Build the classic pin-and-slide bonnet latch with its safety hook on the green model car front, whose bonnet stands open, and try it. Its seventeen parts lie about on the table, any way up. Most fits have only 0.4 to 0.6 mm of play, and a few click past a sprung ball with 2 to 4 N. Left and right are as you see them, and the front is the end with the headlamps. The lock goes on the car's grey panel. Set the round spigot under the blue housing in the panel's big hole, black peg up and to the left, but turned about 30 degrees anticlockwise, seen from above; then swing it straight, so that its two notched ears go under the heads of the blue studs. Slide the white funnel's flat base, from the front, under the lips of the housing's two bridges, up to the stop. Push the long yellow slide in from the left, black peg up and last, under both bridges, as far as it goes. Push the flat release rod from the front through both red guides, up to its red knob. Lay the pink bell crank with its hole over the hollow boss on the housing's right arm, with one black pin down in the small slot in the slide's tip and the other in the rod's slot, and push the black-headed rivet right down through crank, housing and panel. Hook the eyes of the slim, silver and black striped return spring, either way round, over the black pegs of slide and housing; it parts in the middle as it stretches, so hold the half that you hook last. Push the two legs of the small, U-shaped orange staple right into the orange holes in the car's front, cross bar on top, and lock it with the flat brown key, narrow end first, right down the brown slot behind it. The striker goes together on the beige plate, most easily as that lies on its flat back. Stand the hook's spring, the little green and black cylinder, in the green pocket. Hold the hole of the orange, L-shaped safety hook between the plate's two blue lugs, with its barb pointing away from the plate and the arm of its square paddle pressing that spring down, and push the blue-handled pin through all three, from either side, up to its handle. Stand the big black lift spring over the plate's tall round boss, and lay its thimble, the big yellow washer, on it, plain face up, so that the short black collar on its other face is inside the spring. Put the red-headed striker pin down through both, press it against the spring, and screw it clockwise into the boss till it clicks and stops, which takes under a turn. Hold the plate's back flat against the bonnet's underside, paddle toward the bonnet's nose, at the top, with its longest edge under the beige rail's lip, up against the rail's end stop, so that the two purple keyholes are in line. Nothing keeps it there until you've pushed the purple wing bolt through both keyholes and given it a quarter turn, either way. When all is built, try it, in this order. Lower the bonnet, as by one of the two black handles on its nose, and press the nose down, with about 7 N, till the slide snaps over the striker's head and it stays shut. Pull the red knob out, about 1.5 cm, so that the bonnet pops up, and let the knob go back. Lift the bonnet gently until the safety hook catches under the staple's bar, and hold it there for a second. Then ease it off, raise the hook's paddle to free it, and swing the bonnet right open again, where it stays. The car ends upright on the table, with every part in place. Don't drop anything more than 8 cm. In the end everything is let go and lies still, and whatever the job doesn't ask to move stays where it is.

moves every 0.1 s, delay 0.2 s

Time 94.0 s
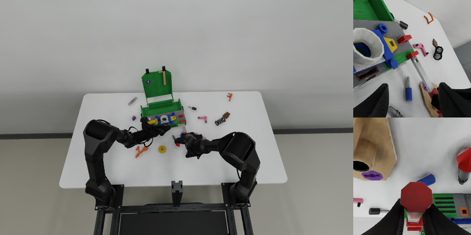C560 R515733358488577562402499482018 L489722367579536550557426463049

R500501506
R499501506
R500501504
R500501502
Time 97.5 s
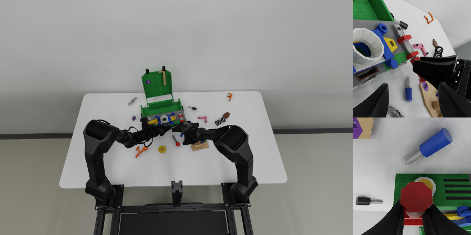C560 R511733376487576563402499480018 L489722366579536550557426463049

hold
hold
hold
hold
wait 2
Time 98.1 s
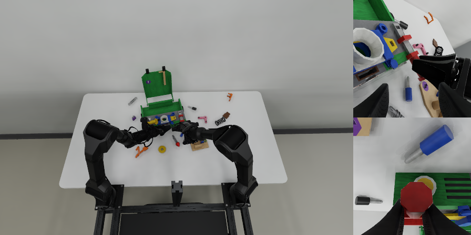C560 R511733376487576563402499480018 L489722366579536550557426463049

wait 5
R499500500
R499500499
R499500499500500500514
R499501499500500500508
R499500500500500500505
R499501498
R499500497
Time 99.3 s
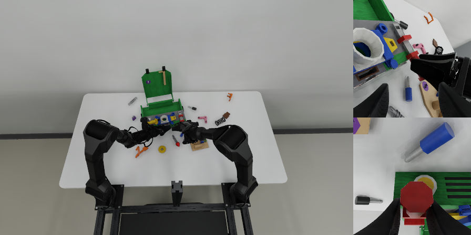C560 R511733377487576563402499481025 L489722366579536550557426463049

R499500497
R499500497 L500495500
R499500497 L500490500
R501497495 L500483501
R501493492 L499478500
R502487488 L492473508501497503500
R503482485 L484469517502494506500
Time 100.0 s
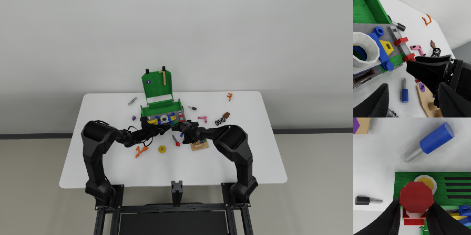C560 R511733376487576563402499481025 L489718367579536550557426464049

R508477488501504501500 L468472530503487512500
R512474492501509502500 L454475541504481516500
R520479507500518503500 L443477543503477517500
R526485519499525505500 L438476542502475517500
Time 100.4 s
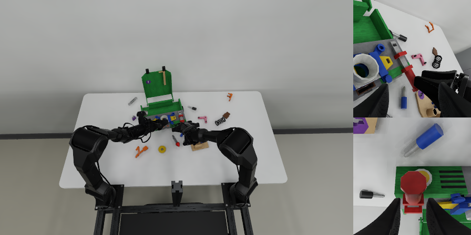C560 R512727373488576564402498483025 L484710371572541556564431467049

R529490528498530507500 L434473535501474516500
R532493532498533507500 L432471530500474515500
R534499528496534507500 L431469521499475514500
R534502524495534507500 L430468515498475513500
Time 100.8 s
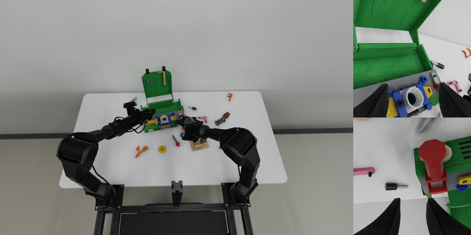C560 R519722378500576565401492510025 L465703383547552572583446485049

R533504519494533508500 L430466506497474511500
R531505516493532509500 L430465499496474510500
R528506513492532510500 L431464490495474508500
R526507510491532511500 L433465484494475507500
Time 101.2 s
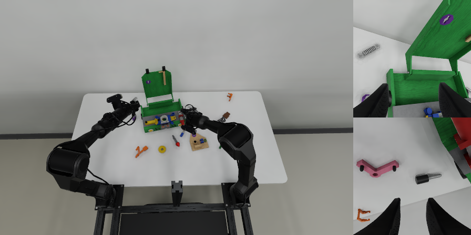C560 R529722386517580557413486547025 L443694387518558579591459510049

R522508507490531512504 L437465475493475505500
R520508505489530513500 L440466469492475505500
R515508503488529514500 L444467460492476503500
R512508502487529515500 L447468455491476502500
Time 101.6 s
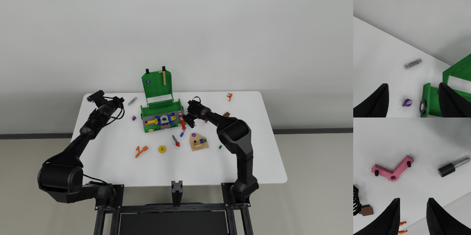C560 R537725390525588540438482576027 L422684382491564576587468538049

R507507501487527516500 L453470448491477500500
R504506501487526518500 L459471444490477498500
R500504502487524518500 L467475443491480497500
R497502503487522518500 L474478445491482497500
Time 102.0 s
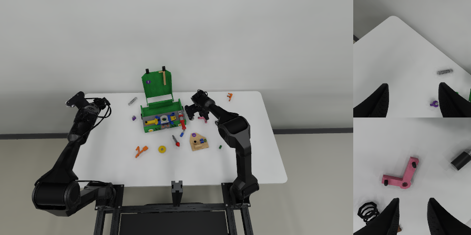C560 R540727391519596520469487594028 L405674368470570565574474562049

R496507502490516516500 L485486463494489498500
R495513502492512513500 L493491480497494499500
R497512501496507508500 L498495492
R499507501498504504500 L499495496
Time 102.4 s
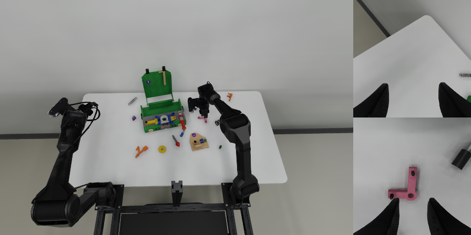C560 R539729391504600504493496600028 L398668353461576552561478576049

R500501502 L499495497
R501500503 L499495497
R501500503 L499496498
R501500503 L499497499
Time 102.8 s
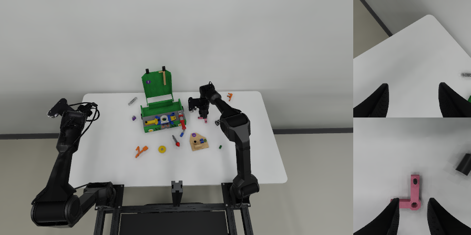C560 R539731391500600501497499600028 L397668352461576551560479577049

R501499502
R501499502
hold
hold
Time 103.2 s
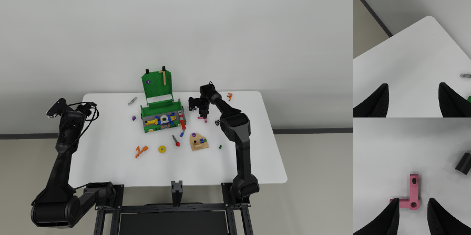C560 R539732391499600501498499600028 L397667352461576552560478577049

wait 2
R499508500
R499517500499500500500
R499522499
R499523499
R499519499
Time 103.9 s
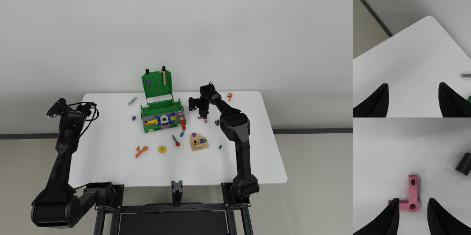C560 R539734392499600501498499600028 L397667352461576552560478577049

R499516498
R500514497
R500513497
R500512497
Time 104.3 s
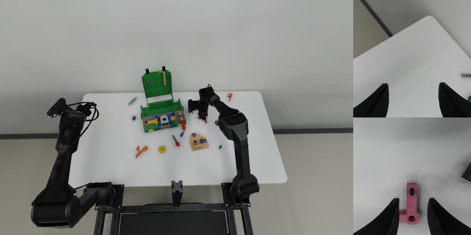C560 R539739392499600500498500600028 L397667352461576552560478577049

R500512497
R500512497
R500510497
R500507496
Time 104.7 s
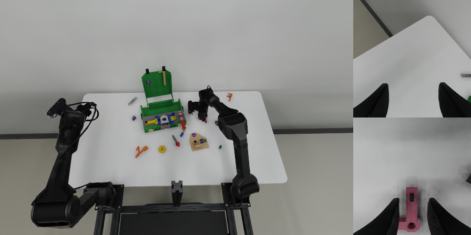C560 R538742392499600501498499600028 L397667352461576552560478577049

R500504496
R500503497
R500503497
R500503497499500500472
